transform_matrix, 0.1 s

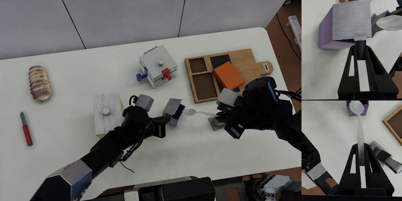R 231 -162 226, 33 45 -83, 77 -63 -4, 11. L 270 -15 133, 36 -75 -55, -50 -65 57, 15. Camera 71 65 922, 32 -5 -95, -15 -99 0
right matrix: 0.541 0.775 0.327 0.231 0.630 -0.631 0.453 -0.162 0.557 -0.039 -0.829 0.226; gripper: 0.011
left matrix: 0.792 -0.495 0.358 0.270 -0.068 -0.653 -0.754 -0.015 0.607 0.573 -0.551 0.133; gripper: 0.015

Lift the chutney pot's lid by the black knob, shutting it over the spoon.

right matrix: 0.550 0.776 0.310 0.237 0.636 -0.629 0.446 -0.151 0.541 -0.048 -0.840 0.215; gripper: 0.000
left matrix: 0.796 -0.481 0.367 0.273 -0.044 -0.651 -0.758 -0.011 0.604 0.587 -0.539 0.137; gripper: 0.000
